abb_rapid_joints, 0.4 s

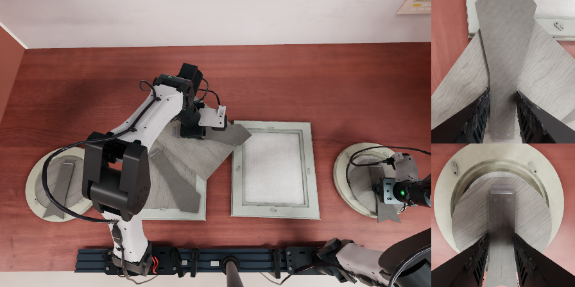R joints -53 86 46 -39 -12 -50, 194 -447 47, 27 -3 -96, -2 -100 2, 39. L joints -18 118 91 -60 15 74, 371 86 69, -3 -26 -96, -100 5 2, 40. Camera 64 34 795, 34 1 -94, 0 -100 -2
T_ROB_R: MoveAbsJ [-53.0,85.6,45.8,-38.9,-11.6,-50.2], vmax, fine, tool0;
T_ROB_R: g_MoveTo 39.2;
T_ROB_L: MoveAbsJ [-17.9,117.9,90.6,-60.4,14.8,74.4], vmax, fine, tool0;
T_ROB_L: g_MoveTo 39.5;

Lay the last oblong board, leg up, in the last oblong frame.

T_ROB_R: MoveAbsJ [-52.9,85.2,47.2,-39.5,-14.1,-50.4], vmax, fine, tool0;
T_ROB_R: g_MoveTo 0.0;
T_ROB_L: MoveAbsJ [-18.3,115.0,91.1,-61.0,16.5,74.9], vmax, fine, tool0;
T_ROB_L: g_MoveTo 0.0;
